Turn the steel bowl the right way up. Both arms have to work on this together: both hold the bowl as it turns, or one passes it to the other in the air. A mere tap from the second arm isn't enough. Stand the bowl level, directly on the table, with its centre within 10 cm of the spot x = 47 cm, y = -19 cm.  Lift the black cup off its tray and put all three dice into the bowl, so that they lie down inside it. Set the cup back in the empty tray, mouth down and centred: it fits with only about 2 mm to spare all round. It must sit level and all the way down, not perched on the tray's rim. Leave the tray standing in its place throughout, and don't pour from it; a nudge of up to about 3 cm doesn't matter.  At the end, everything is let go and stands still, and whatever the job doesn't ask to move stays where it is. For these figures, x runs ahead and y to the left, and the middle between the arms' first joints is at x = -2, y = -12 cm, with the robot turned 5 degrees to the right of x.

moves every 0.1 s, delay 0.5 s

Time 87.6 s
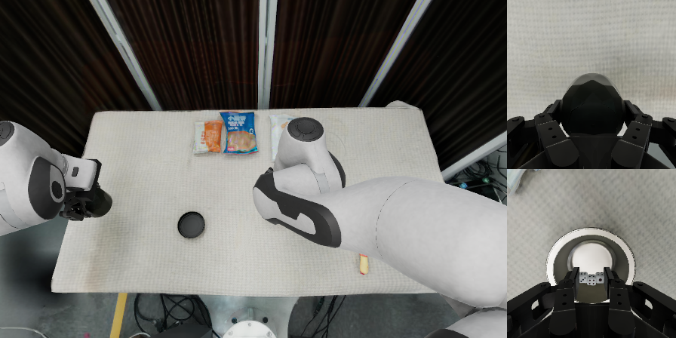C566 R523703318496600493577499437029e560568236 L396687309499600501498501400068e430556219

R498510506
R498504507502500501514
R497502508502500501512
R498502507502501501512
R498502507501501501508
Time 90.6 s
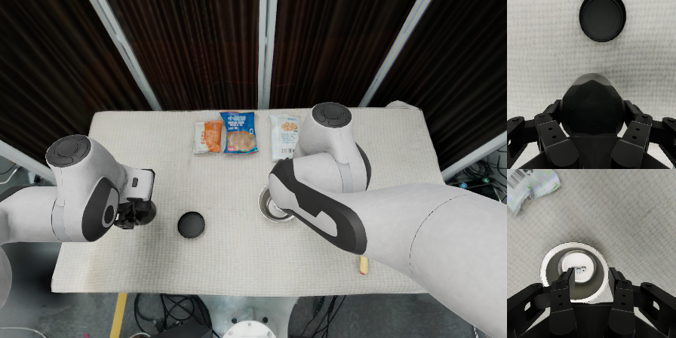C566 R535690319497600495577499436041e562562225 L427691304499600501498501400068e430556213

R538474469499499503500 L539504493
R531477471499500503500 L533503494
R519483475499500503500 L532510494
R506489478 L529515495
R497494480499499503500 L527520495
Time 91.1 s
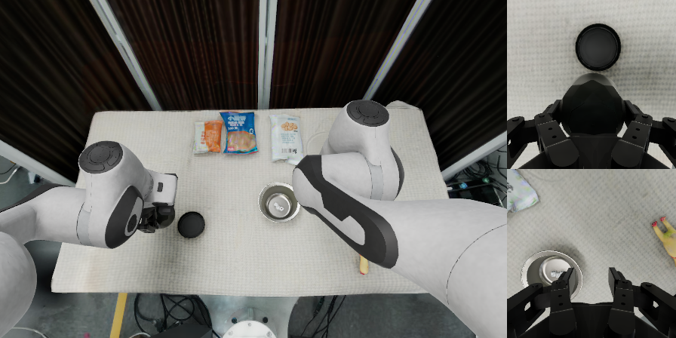C566 R548683315497600494577498436041e563559217 L440693303499600501498501400068e431555213

R495496482499499503500 L519519497
R495496482499499503500 L510523499
R497495485 L503525502498498501490
R499494489 L500526503498498501490
R500495494 L499526503
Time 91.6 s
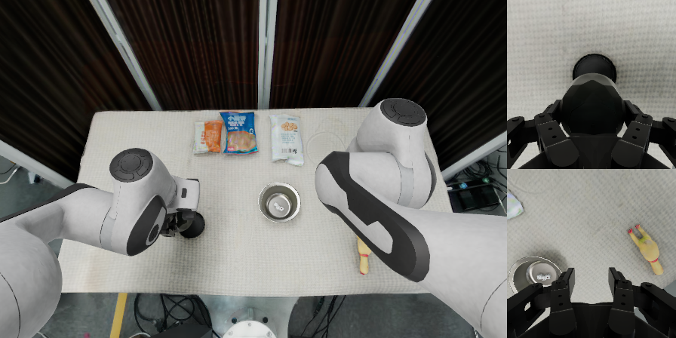C566 R559678312498600494577498436041e563557210 L453694300500600503496503400068e434555214

R501498498 L499524503
L499521503
R501502503 L499520503
R500503503 L500519503
R499503503 L500519503
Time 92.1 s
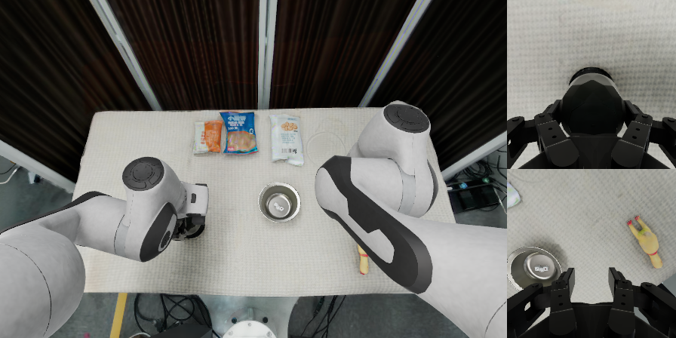C566 R557677308495600493577499437041e562556207 L457699299501600503498503400068e437556217

R499503503 L500517503
R499503503 L499515503
R499503503 L499512503
R499503503 L499510503
R499502503 L500510503
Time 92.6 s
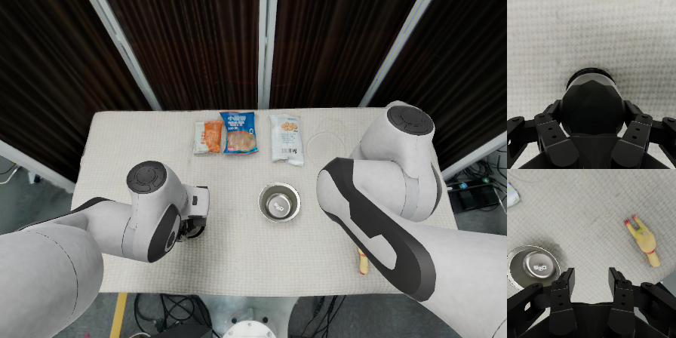C566 R558676307495600494577500436041e562556205 L456703299501600503499503400068e441556221

R499502504 L500509503
R499501504 L499509504
R499500504 L498507505
R499499504 L498504505
R500499503 L498501504
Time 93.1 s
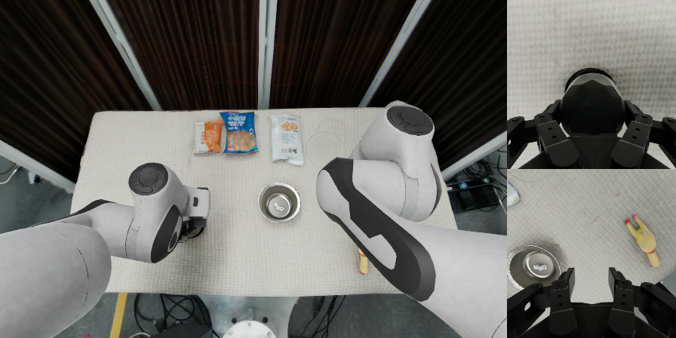C566 R557676306495600494577500436041e562556206 L456704299501600503499503400068e442557223

R500499502 L498499502
L499497500
L499497499
L500497498
L501497498
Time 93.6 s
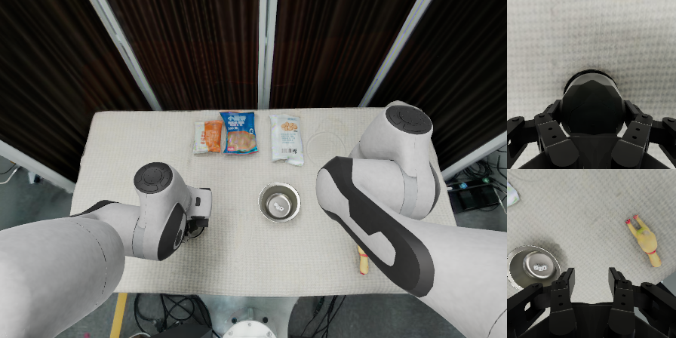C566 R557677307495600493577500436041e562556206 L457707300499600501498501400068e445558226

L502497498
L502497497
L502497498
L501497498
L501497498
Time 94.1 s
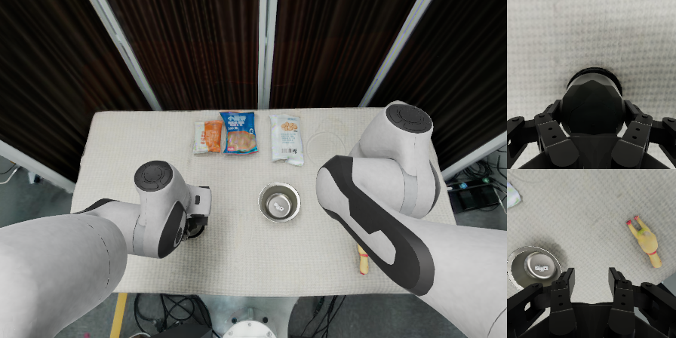C566 R557677308495600493577500436041e562556207 L456707300499600501498501400068e446558227

L501497497
L501498497
L500499496
L499500496
L499501496
L499501498
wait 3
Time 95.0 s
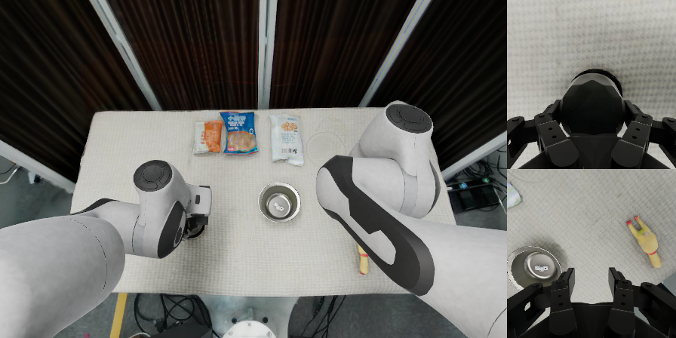C566 R557677308495600493577500436041e562556207 L457707301500600502498502400068e445558226

hold
L501501501
L502502502
L502504502
L502505502
L502506502
L501506502
L501507502
L500507502
L500507502
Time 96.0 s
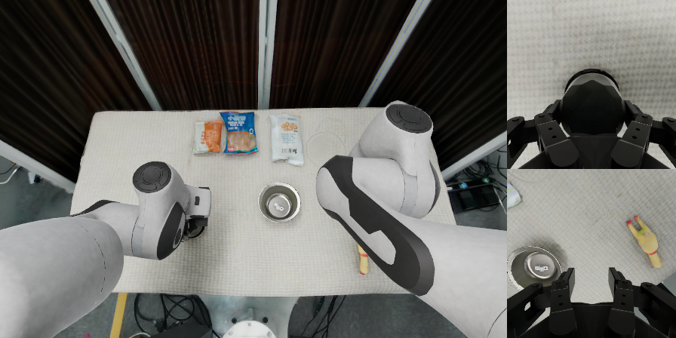C566 R557677308495600493577500436041e562556207 L457707300500600501498501400068e445558226

L500507502
L500507502
L499507503
L498507503
L498506504
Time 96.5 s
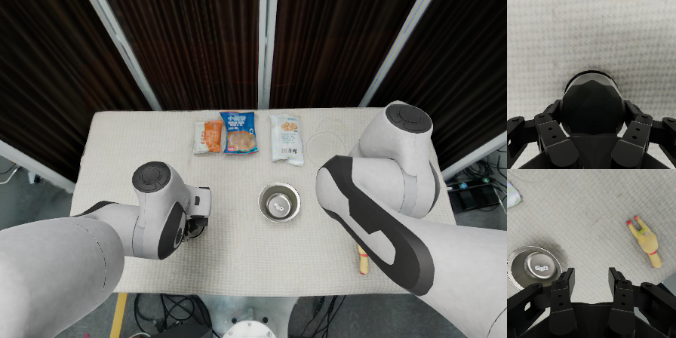C566 R557677308495600493577500437041e562556207 L457707299501600501498501400068e445558226

L499504504
L500501504
L500499504
L501498504
L501497503
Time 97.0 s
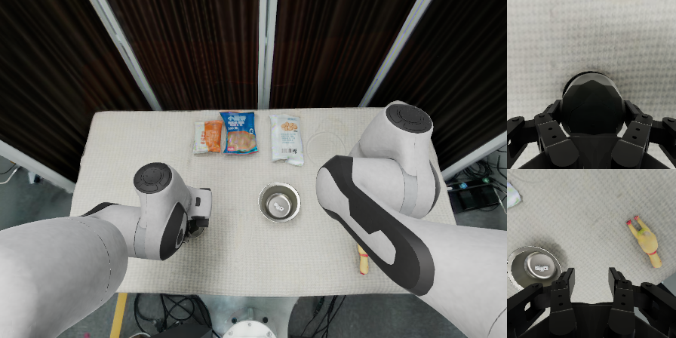C566 R557677308495600493577500436041e562556207 L457708299500600501498501400068e446558226

L500498501
hold
hold
L500500498
L500500498
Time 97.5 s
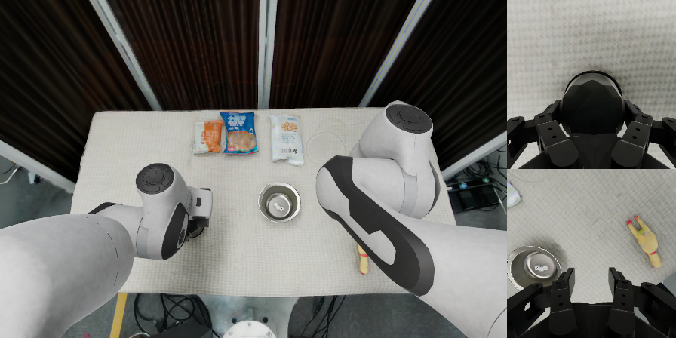C566 R557677307495600493577500436041e562556207 L457709300499600501498501400068e447558228

L500500498
L500500498
L500500498
hold
hold
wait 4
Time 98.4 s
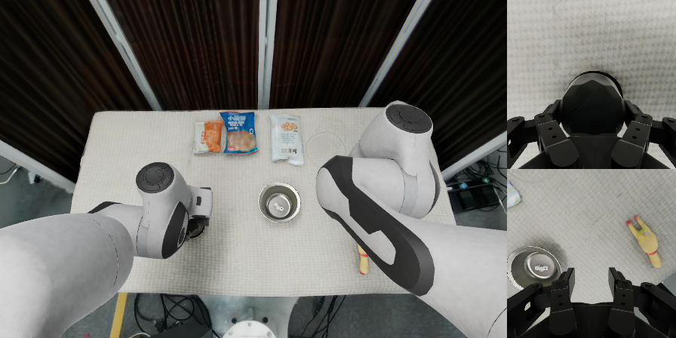C566 R557677308495600493577500436041e562556207 L457709300500600501498501400068e447558228

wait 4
L500501500
L500503500
L500505500
L500506500
L500508500
L500510500
L499511501
L499511502
L498509503
L498507504
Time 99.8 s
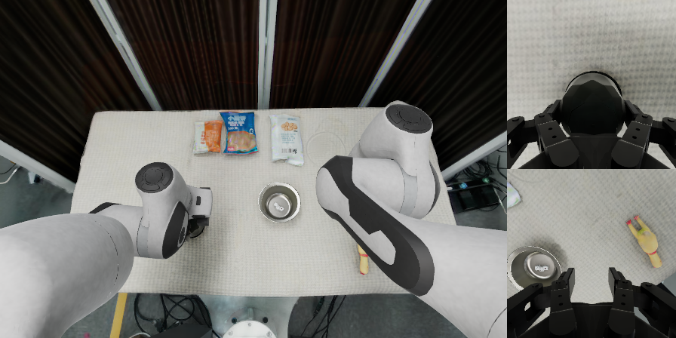C566 R557677307495600493577500436041e562556207 L457709300500600501499501400068e447559228

L498506505
L498505505
L498504505
L498504504
L499503503
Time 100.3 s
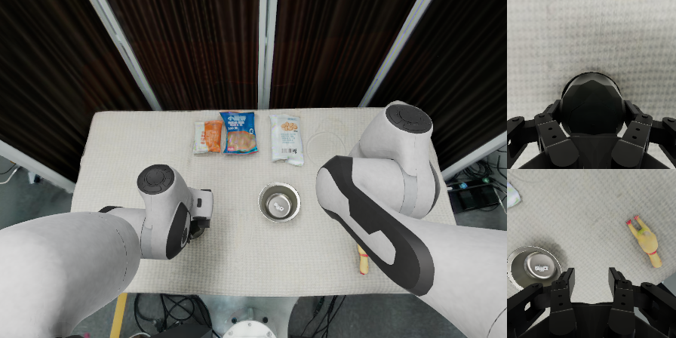C566 R557677307495600493577500436041e562556207 L457711299500600500499500400068e449559229

L499503502
L499503502
L499503502
L499503502
L499503502500500501517
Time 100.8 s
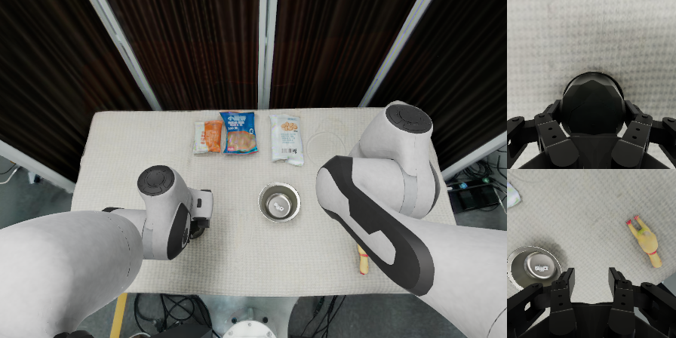C566 R557677307495600493577500436041e562556207 L457712300500600501498501400068e449559230

L499503502500500501517
L499502502500500501517
L499502501500500501513
hold
hold
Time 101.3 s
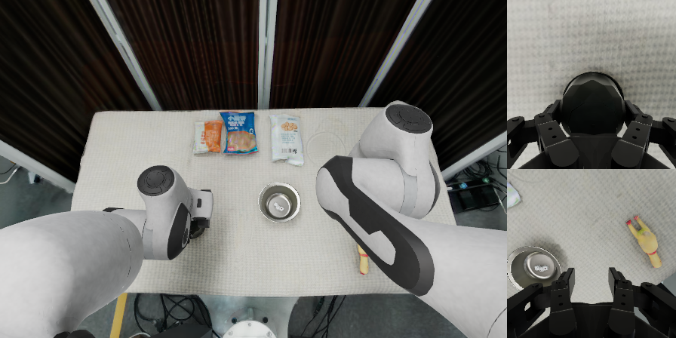C566 R557677307495600493577500436041e562556207 L457712300500600501498501400068e450560230

L502498501
L502498500
L501498499
L501498498
L501498498
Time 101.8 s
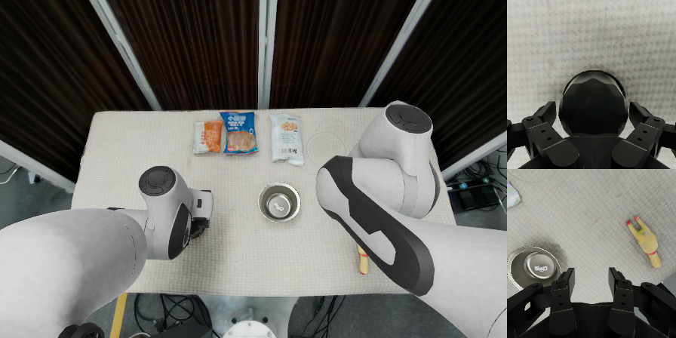C566 R557677307495600493577500436041e562556207 L456713300499600501498501400085e450560231

L501486498
L501473498
L501457498
L502443497
L502429495
L501421494500499497500
L499439492
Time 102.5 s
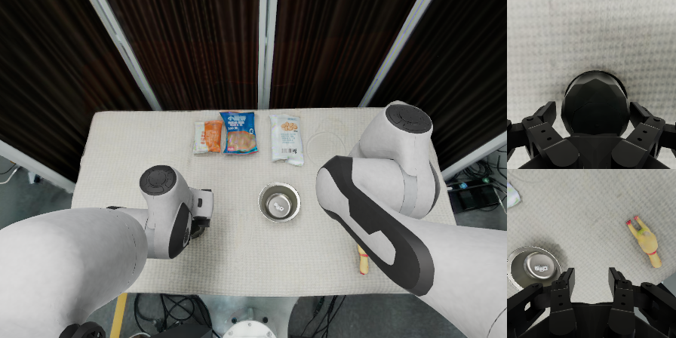C566 R557677307495600493577500436041e562556207 L457712301498600501498501400085e449560230

L497460492
L496481492
L495495491
L495501491
L496501492
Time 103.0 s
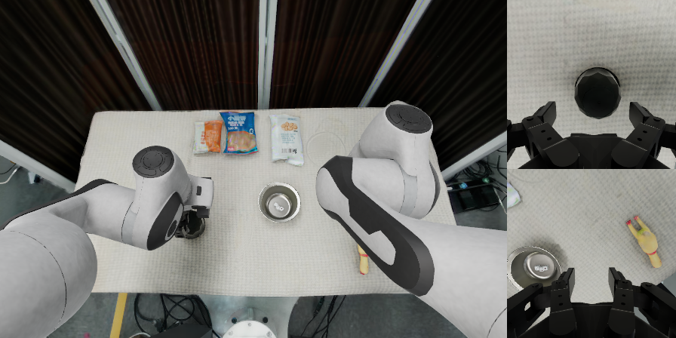C566 R557677307495600493577500436041e562556207 L458694302498600500498500400085e438556218

L498499495
L499497497
L500496499
L501496499
L501497499
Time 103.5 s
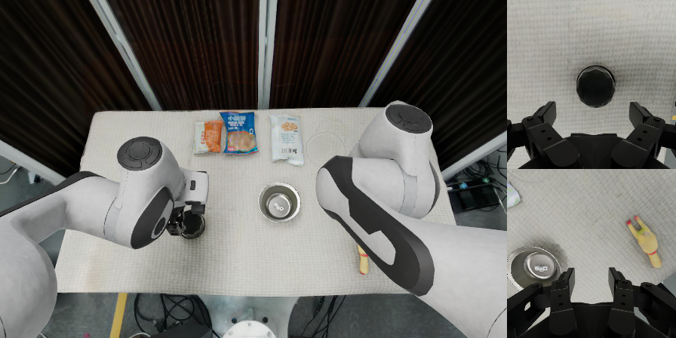C566 R557677307495600493577500436041e562556207 L457687301499600501498501400085e432555210

hold
hold
hold
hold
hold
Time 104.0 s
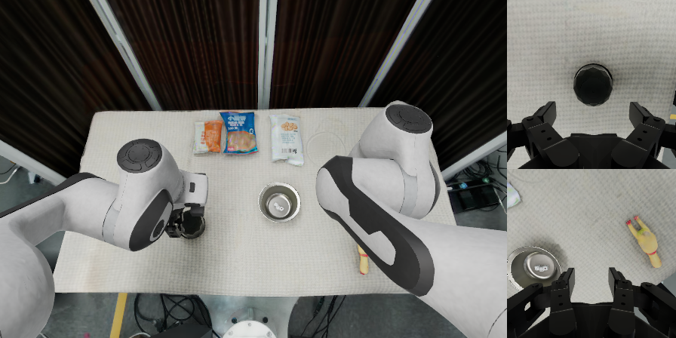C566 R557677307495600494577500436041e562556207 L457687300499600501499501400085e431555209

hold
hold
hold
hold
hold
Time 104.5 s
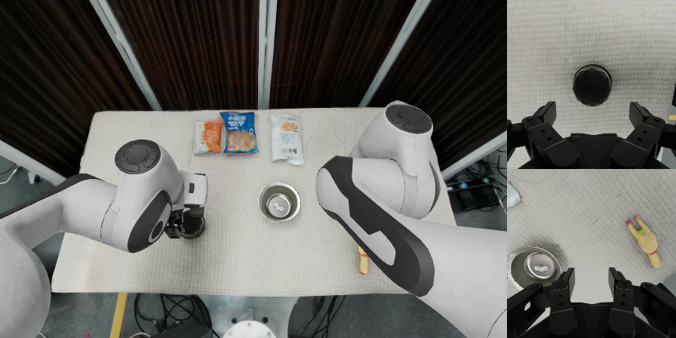C566 R557677307495600494577500436041e562556207 L457687300500600501498501400085e431555208

hold
hold
hold
hold
hold
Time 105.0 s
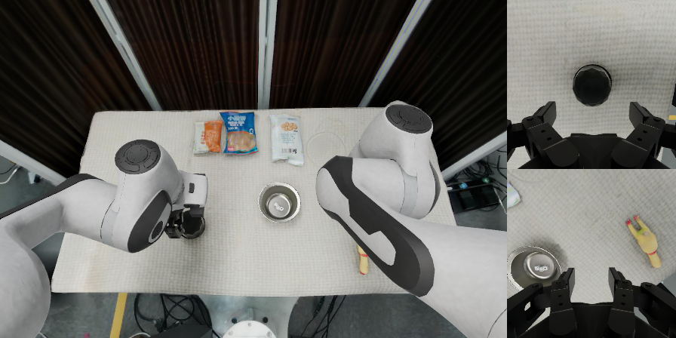C566 R557677307495600494577500436041e562556207 L457687300500600501499501400085e431555208

hold
hold
hold
hold
hold
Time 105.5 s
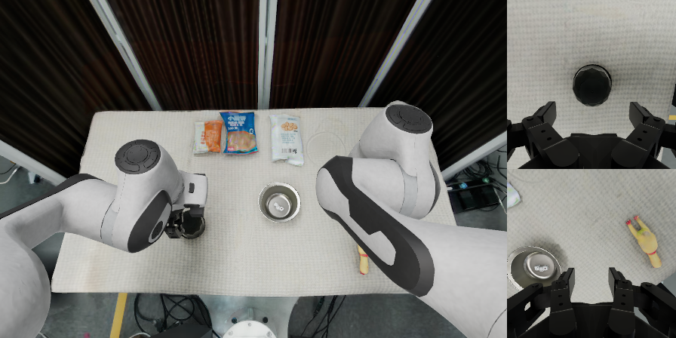C566 R557677307495600494577500436041e562556207 L457687300500600501499501400085e431555208

done
